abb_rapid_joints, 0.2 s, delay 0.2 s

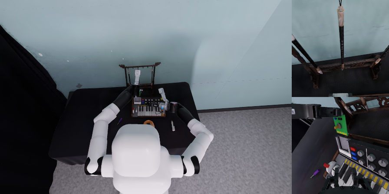R joints 54 36 -70 -68 94 26 17, 565 -36 113, 43 79 -43, 48 -61 -63, 29. L joints -75 7 71 -50 -102 40 51, 681 53 173, 64 1 -77, -5 -100 -6, 36. Camera -148 -30 1257, 57 1 -82, -1 -100 -1
T_ROB_R: MoveAbsJ [53.9,35.9,-70.4,-68.2,94.2,25.8,17.1], vmax, fine, tool0;
T_ROB_R: g_MoveTo 28.8;
T_ROB_L: MoveAbsJ [-74.6,7.2,71.0,-49.7,-102.3,40.2,51.5], vmax, fine, tool0;
T_ROB_L: g_MoveTo 35.5;

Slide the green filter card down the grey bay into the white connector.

T_ROB_R: g_MoveTo 29.6;
T_ROB_L: MoveAbsJ [-73.6,7.5,71.5,-51.4,-102.1,39.7,53.0], vmax, fine, tool0;
T_ROB_L: g_MoveTo 0.0;
